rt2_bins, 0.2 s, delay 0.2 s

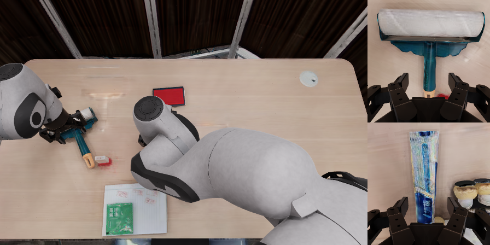R 480 53 56, -1 -2 -100, -12 -99 2, 63. L 516 362 78, -15 -9 -98, 51 -86 0, 65. Camera 245 -23 901, 37 0 -93, 1 -100 0

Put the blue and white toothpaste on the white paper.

0 128 128 127 128 128 129 64 128 128 128 128 128 128 61
